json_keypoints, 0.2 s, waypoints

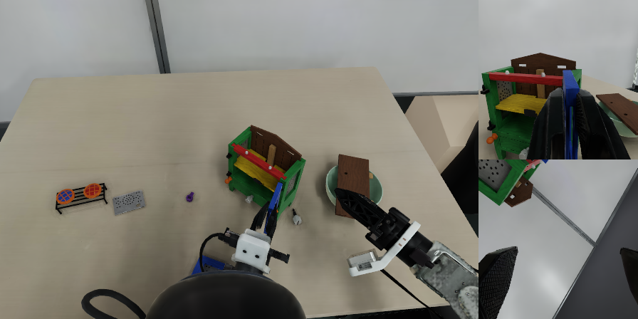R 291 -187 246, 76 65 1, -44 50 75, 80. L 302 -72 181, 89 -37 27, -38 -92 0, 9. Camera 19 2 671, 63 -3 -78, -2 -100 2
{"right": {"points": [200.1, -265.1, 244.5, 313.1, -211.6, 208.7, 269.0, -162.0, 283.7]}, "left": {"points": [195.5, -27.9, 149.5, 297.0, -85.4, 181.4, 308.0, -58.8, 181.4]}}

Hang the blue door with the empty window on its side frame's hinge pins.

{"right": {"points": [195.6, -273.9, 250.1, 305.9, -224.0, 202.4, 260.0, -162.1, 267.0]}, "left": {"points": [195.5, -28.0, 149.6, 298.6, -81.5, 181.2, 306.3, -63.0, 181.2]}}
